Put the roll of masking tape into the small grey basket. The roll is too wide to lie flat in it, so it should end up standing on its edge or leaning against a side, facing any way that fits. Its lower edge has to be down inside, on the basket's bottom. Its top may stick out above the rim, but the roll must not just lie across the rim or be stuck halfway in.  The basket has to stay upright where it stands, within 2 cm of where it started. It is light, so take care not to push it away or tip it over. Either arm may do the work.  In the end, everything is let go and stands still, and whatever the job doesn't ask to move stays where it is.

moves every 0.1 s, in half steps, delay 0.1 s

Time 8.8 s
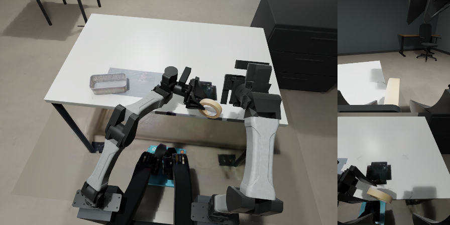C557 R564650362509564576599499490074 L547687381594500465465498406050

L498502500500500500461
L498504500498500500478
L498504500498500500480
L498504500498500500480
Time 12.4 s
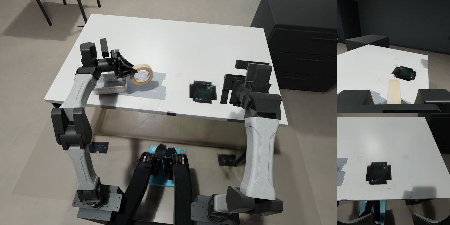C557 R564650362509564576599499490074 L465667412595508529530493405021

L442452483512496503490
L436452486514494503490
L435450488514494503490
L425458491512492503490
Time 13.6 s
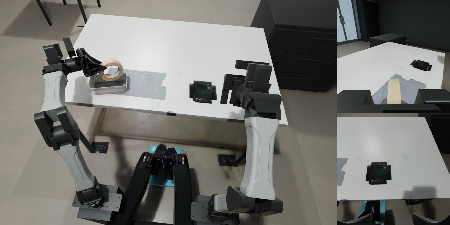C557 R564650362509564576599499490074 L430666416587510548548496413021

L472480497506500501490
L479484494504500500490
L479484494
L481486494506500499490
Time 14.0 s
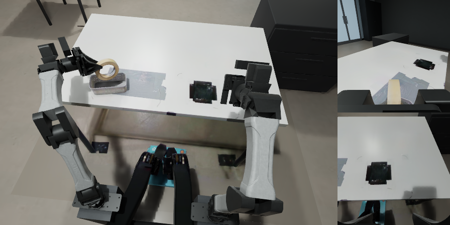C557 R564650362509564576599499490074 L426666417586511550550497413021

L485484493506500499490
L487482493506500501490
L488484495506502501490
L490484495506502501490
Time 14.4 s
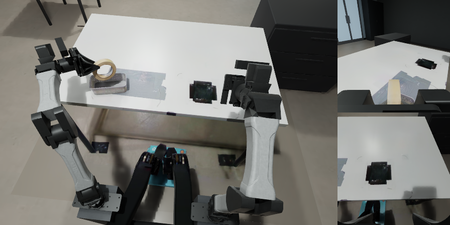C557 R564650362509564576599499490074 L422666417585511551552496415021

L493484495506502499490
L499484490
L503482490506504499490
L503480490506504499490
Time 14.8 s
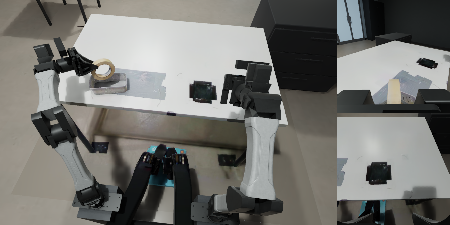C557 R564650362509564576599499490074 L421667417585511552553497415021

L503480490506504499490
L503480490506504499490
L503482492
L501482494
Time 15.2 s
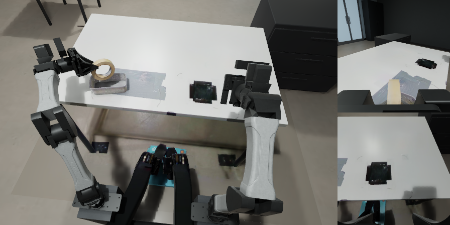C557 R564650362509564576599499490074 L421667417585510551552496414021

L501484494
L502486496
L502486496
L502486496
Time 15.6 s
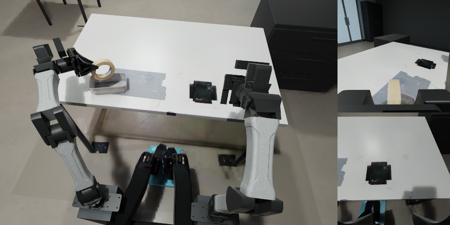C557 R564650362509564576599499490074 L421666417586509550551497414021

L502486498
L502488498
L500492500
hold
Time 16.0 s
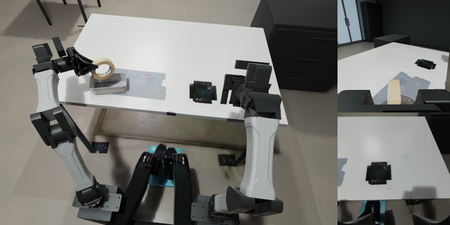C557 R564650362509564576599499490074 L421665416586509551551498414021

hold
L500506502
L500506502
L500506502
L500506500
L500506502
L500504500
L500506502
L500506502
L506530503
L513558507
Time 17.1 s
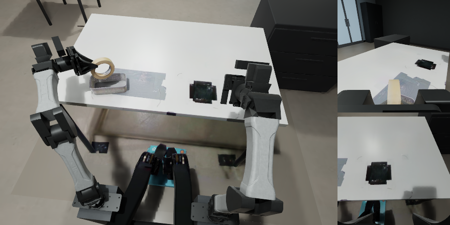C557 R564650362509564576599499490074 L421664416586509551551499414021

L510574505
L507566509
L505546514507498505490
L503518514511498507490
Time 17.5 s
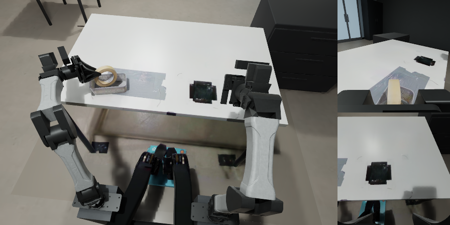C557 R564650362509564576599499490074 L422676415586509550551493414021

L503512512511498507490
L503516508509498505490
L503520506504498504490
L503520506
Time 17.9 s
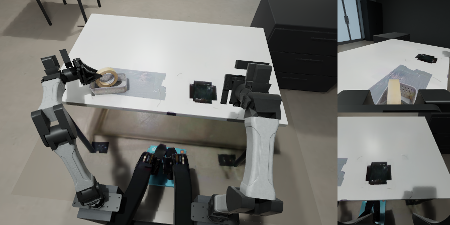C557 R564650362509564576599499490074 L422680416586509550551496414021

L503516508
L503518506
L503522506
L503520506
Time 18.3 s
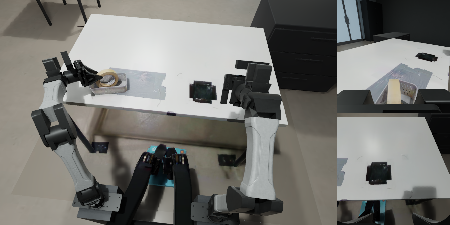C557 R564650362509564576599499490074 L422682416586509551551497414021

L503514506
L503510506
L503508506
L503510506
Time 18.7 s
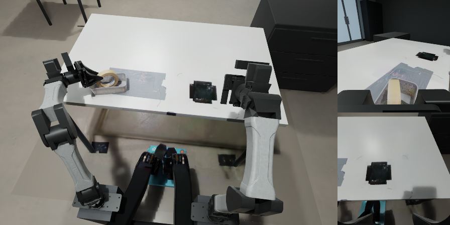C557 R564650362509564576599499490074 L422683416586509551551498414021

L504510504
L502506504
L502504502
hold
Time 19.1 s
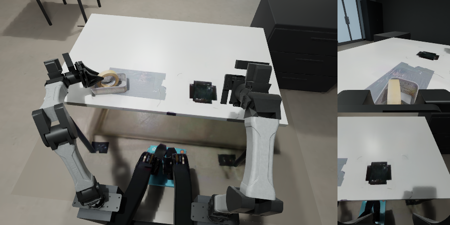C557 R564650362509564576599499490074 L422684417586509551551499414021

hold
hold
L500502500500498500536
L500502500500498500536
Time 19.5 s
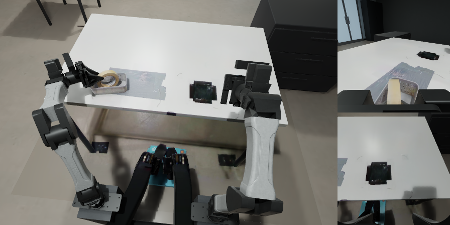C557 R564650362509564576599499490074 L422684417585509551551499414021

L500502500500500500533
L498498500500500500512
hold
hold
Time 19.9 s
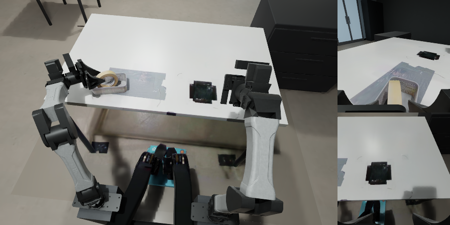C557 R564650362509564576599499490074 L423685417585509551552499414056

hold
hold
L481458492500494500518
L464420483500488500518
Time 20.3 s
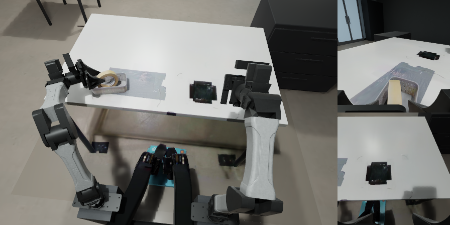C557 R564650362509564576599499490074 L423685417585509551552498414060

L443392467502484502509
L422378455502480502500
L438416463500486500500
L470466475496492498500
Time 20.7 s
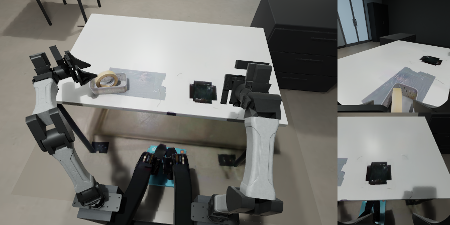C557 R564650362509564576599499490074 L414668413581509558558503419074

L497512488490500495500
L512530495487504493500
L508526497491502495500
L502524502494502497500
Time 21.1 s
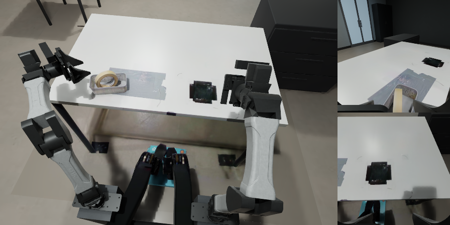C557 R564650362509564576599499490074 L411664410579509561561502421074

L500520502496502496500
L500518502
L500516504
L500516502
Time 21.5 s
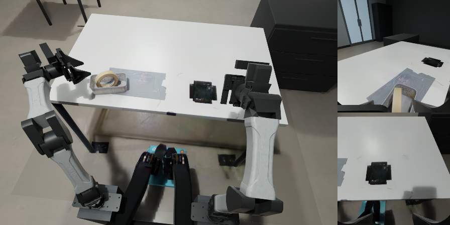C557 R564650362509564576599499490074 L411665410579510560561501420074

L500512502
L502506500
hold
L502494500
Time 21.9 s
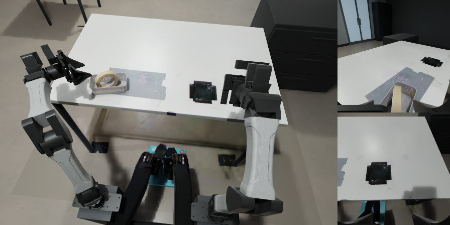C557 R564650362509564576599499490074 L411667411579510560560499420074

L500492500
L500492500
L500494500
L500494500
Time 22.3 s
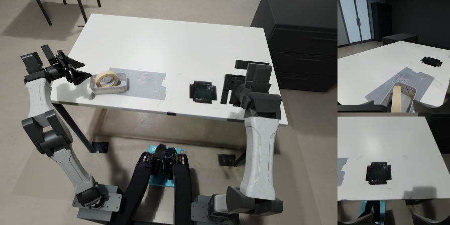C557 R564650362509564576599499490074 L411667411580509559560499420074

L500494500
L500496500
L500496500
L500496500
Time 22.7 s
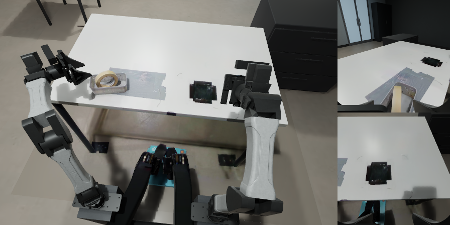C557 R564650362509564576599499490074 L411667411580509560560499420074

L500496500
L500496500
L500496500
hold
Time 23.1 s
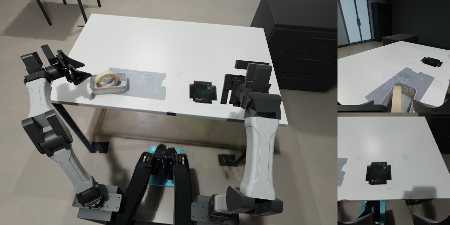C557 R564650362509564576599499490074 L411667411580509560560499420074

L500496500
L500496500
hold
L500496500
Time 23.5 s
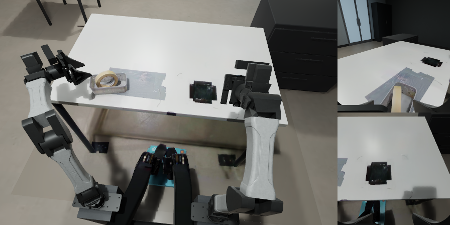C557 R564650362509564576599499490074 L411667411580509560560499420074

L500496500
done
